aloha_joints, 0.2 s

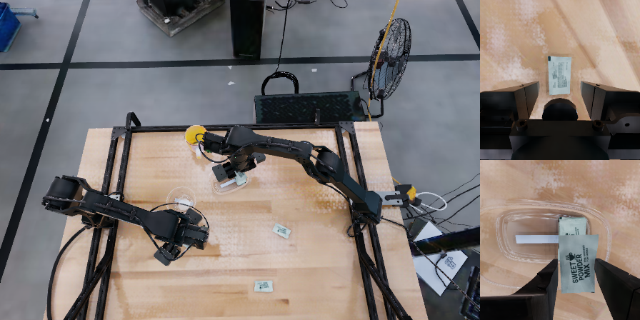R joints -18 137 125 -78 -1 45, 147 -23 73, -1 -1 -100, 44 -90 1, 33. L joints -14 101 63 -53 0 -160, -81 171 40, -1 1 -100, -82 57 1, 52. Camera -211 -28 996, 40 0 -91, -2 -100 -1
[-0.241, 1.766, 1.101, -0.919, 0.006, -2.790, 0.65, -0.322, 2.393, 2.178, -1.367, -0.015, 0.783, 0.41]

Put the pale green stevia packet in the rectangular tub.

[-0.241, 1.766, 1.101, -0.919, 0.006, -2.790, 0.65, -0.337, 2.407, 2.203, -1.377, -0.015, 0.806, 0.35]
